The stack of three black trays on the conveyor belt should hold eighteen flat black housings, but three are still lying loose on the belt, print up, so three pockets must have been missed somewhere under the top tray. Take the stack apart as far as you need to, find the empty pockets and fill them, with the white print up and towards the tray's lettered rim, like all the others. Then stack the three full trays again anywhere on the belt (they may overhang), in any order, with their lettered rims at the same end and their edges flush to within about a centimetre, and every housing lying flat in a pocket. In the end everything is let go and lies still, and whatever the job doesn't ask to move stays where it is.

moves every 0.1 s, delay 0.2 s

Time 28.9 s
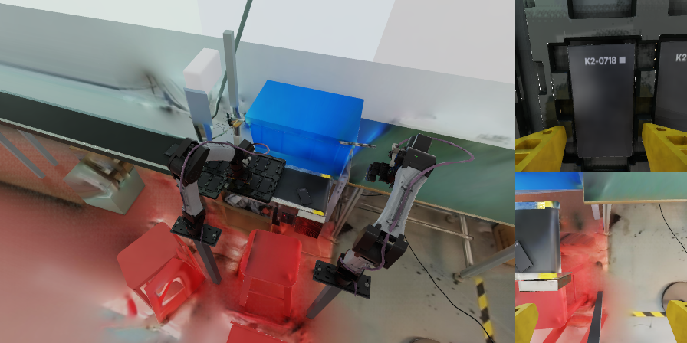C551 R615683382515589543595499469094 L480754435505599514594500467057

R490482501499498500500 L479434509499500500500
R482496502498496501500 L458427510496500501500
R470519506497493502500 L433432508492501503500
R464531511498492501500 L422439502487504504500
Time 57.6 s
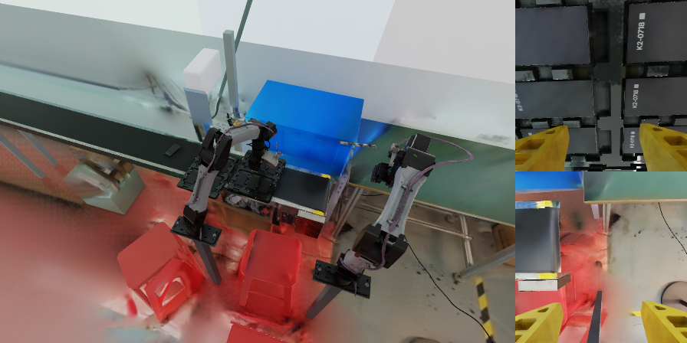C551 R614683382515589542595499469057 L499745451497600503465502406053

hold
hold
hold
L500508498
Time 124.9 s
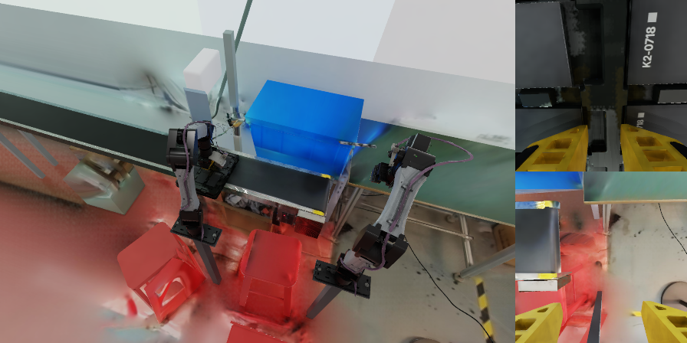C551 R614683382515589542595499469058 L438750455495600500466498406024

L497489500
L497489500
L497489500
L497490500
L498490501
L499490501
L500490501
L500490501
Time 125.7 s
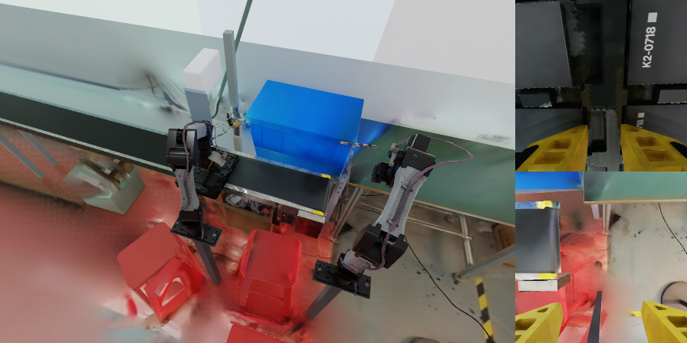C551 R614683382515589542595499469058 L437750455495600499466498406024

L500491502
L500491502
L500491502
L500491502
L500491502
L500491502
L500492502
L500494502
L500497502
L500499502
L500499503
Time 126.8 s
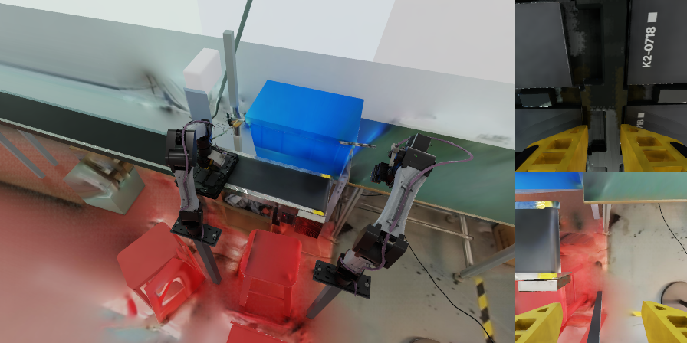C551 R614683382515589542595499469058 L437748455496600501466499406024

L500499503
L500503503
L500507503
L500509502
L500511502
L500511501
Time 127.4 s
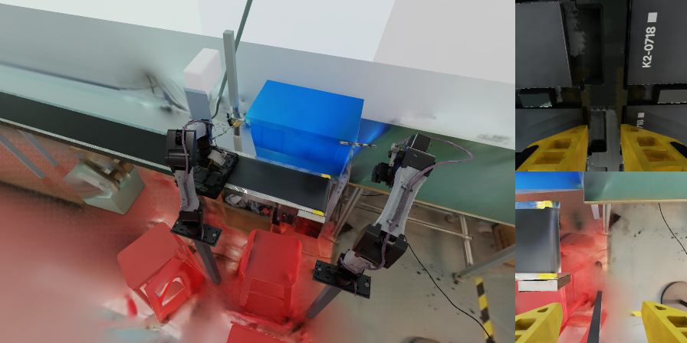C551 R614683382515589542595499469058 L437748455496600501466500406024

L500511500
L500511498
L500511497
L500511497
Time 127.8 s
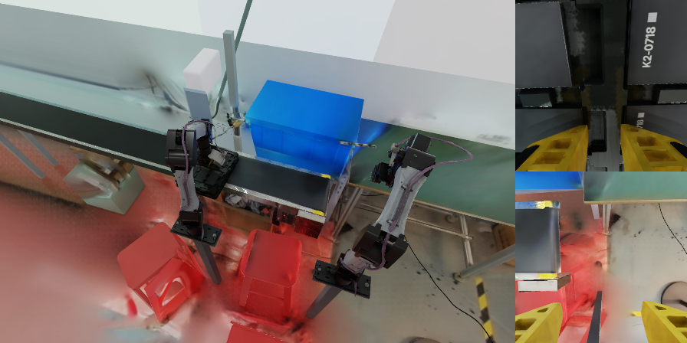C551 R614683382515589542595499469058 L437748457496600503466501406024

L500511497
L500511497
L500511497
L500511497
L500510497
L500508498
L500506499
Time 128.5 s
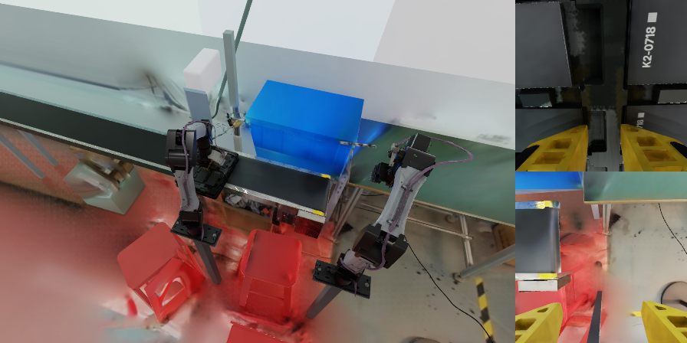C551 R614683382515589542595499469058 L437749456496600503466501406024

L500506499
L500506499
L500506499
L500506499
L500506498
L500506499
L500504499
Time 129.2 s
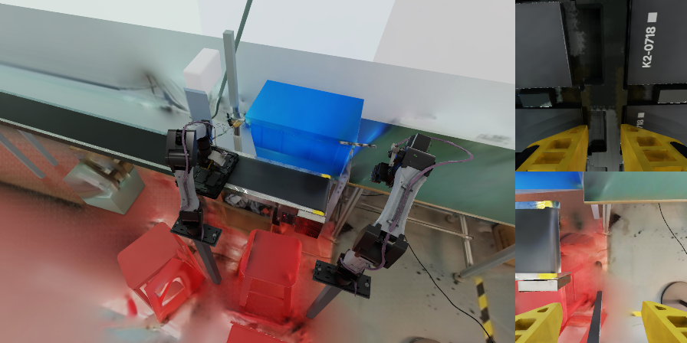C551 R614683382515589542595499469058 L437749456496600503466501406024

L500504499
L500503499
L500503499
L500503499
L500503499
L500503499
L500503499
hold
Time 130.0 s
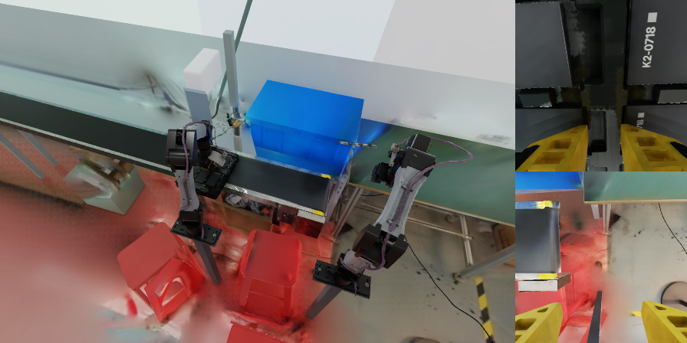C551 R614683382515589542595499469058 L437750456496600502466501406024

hold
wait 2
L500500499500500500514
L500500499500500500509
L500500499500500500508
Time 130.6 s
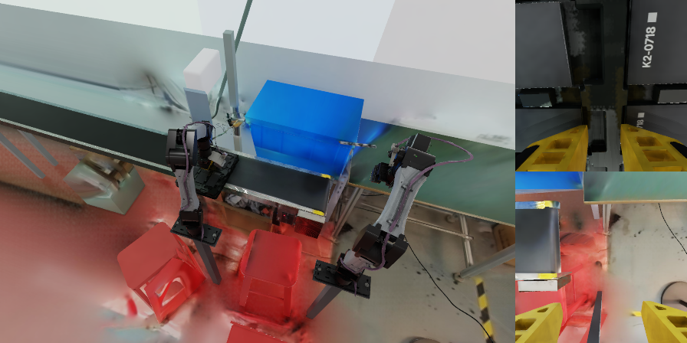C551 R614683382515589542595499469058 L437750456496600502466500406024

hold
hold
hold
hold
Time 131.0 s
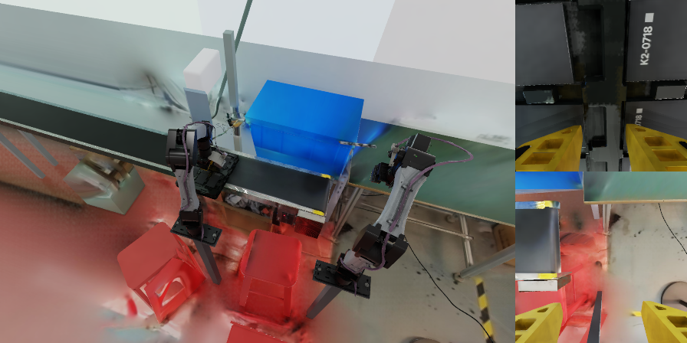C551 R614683382515589542595499469058 L437751456496600502466500406033

L500493500
L500486500
L500471500500500500507
L500456501501500500507
L500442501502500500519
L500434496502500500516
L500436490500500500520
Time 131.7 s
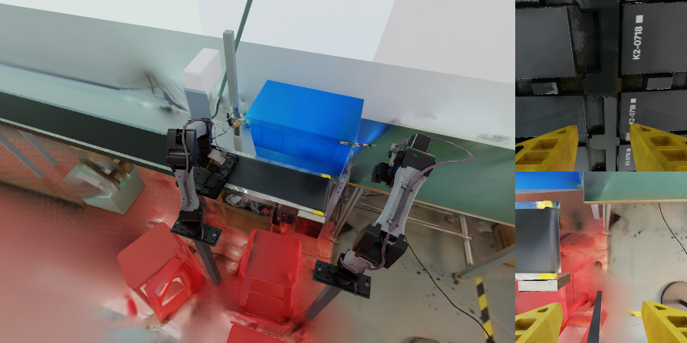C551 R614683382515589542595499469058 L437745456495600500466499406043

L500440486499500500512
L500455484497500500506
L500465485
L500478487
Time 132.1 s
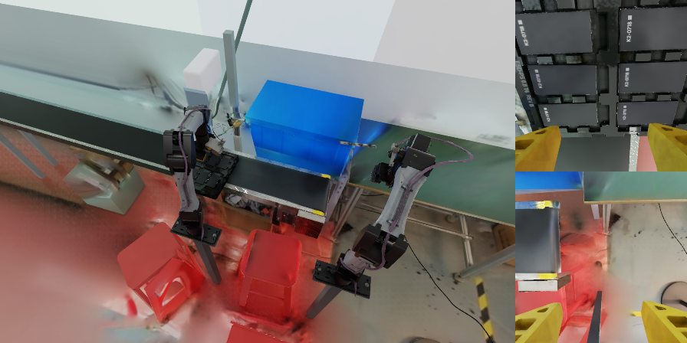C551 R614683382515589542595499469058 L437728457496600504466502406066

L500484491
L500488494
L500488497
L500488499
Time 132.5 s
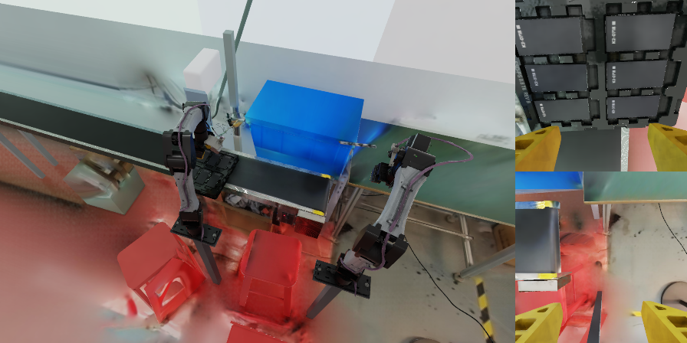C551 R614683382515589542595499469058 L437724454495600500466498406066

L500488499
L500488499503500500500
L500488500503500500500
L500488500503500500500
L501488500503500499500
L501488500503500499500
L501488500503500499500
L501488500503500499500
L501488500503500499500
L501489500503500499500
L501492499
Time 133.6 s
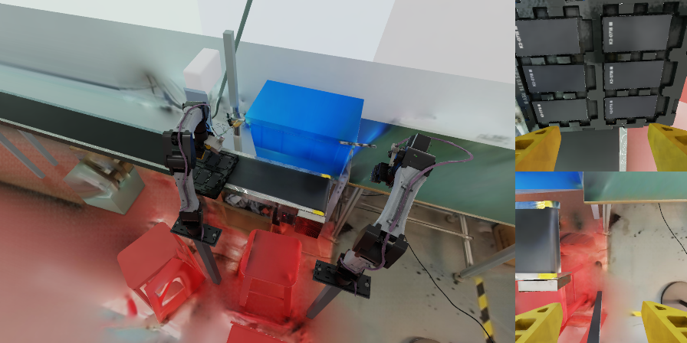C551 R614683382515589542595499469058 L437723454495600499466498406066

L501496499
hold
hold
hold
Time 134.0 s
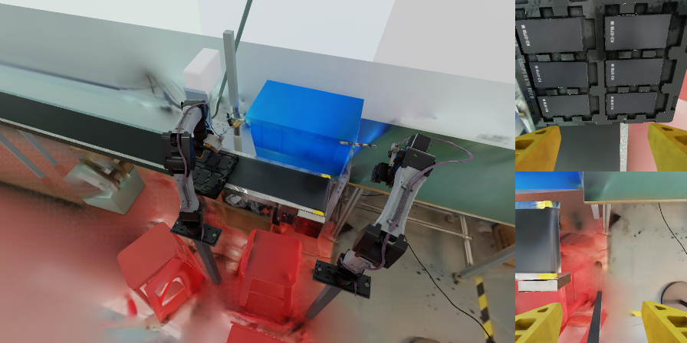C551 R614683382515589542595499469058 L437721454495600502466500406066

hold
hold
hold
hold
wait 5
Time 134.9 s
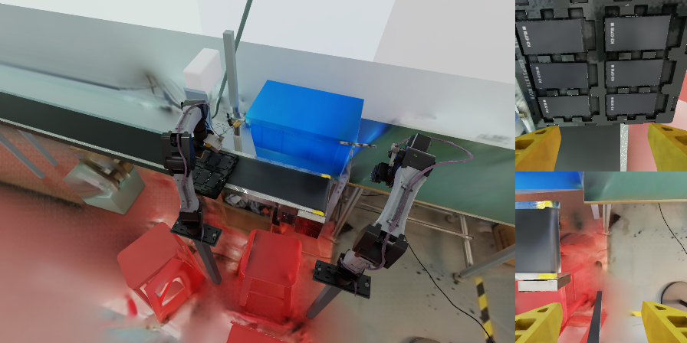C551 R614683382515589542595499469058 L437721454496600502466500406066

hold
hold
hold
hold
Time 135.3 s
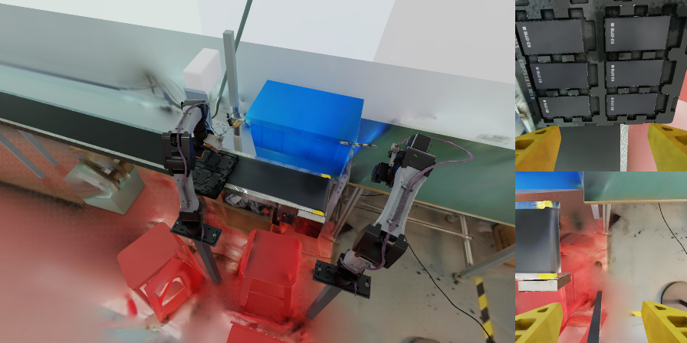C551 R614683382515589542595499469058 L437721454496600502466500406066

done
